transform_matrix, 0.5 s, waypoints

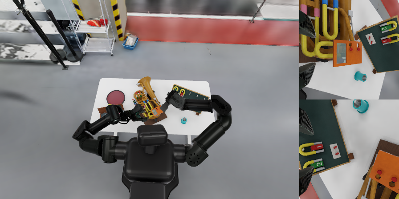R 482 -184 261, 42 -21 -88, 62 78 11, 66. L 355 48 180, 35 -62 -71, -87 -49 0, 55. Camera -147 -10 1415, 47 3 -88, 5 -100 -1
right matrix: -0.667 0.616 0.419 0.482 0.589 0.780 -0.211 -0.184 -0.457 0.106 -0.883 0.261; gripper: 0.066
left matrix: 0.345 -0.871 0.349 0.355 -0.616 -0.491 -0.616 0.048 0.708 -0.002 -0.706 0.180; gripper: 0.055

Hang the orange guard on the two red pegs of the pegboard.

right matrix: -0.660 0.735 0.155 0.464 0.743 0.669 -0.010 -0.150 -0.111 0.108 -0.988 0.265; gripper: 0.074
left matrix: 0.345 -0.871 0.350 0.355 -0.616 -0.491 -0.616 0.048 0.708 -0.003 -0.706 0.179; gripper: 0.056
